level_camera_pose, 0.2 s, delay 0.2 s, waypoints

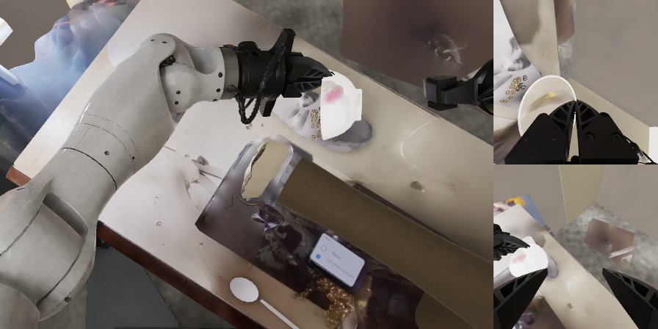R 320 648 304, -13 83 55, 97 1 23, 89. L 151 742 356, 93 32 16, 19 -83 53, 5. Camera 861, 3 96 27, 100 -3 0
R580662326487583555597501523089 L538686339593532516519417553005

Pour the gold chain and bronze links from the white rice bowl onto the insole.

L536687339594529517516417554000
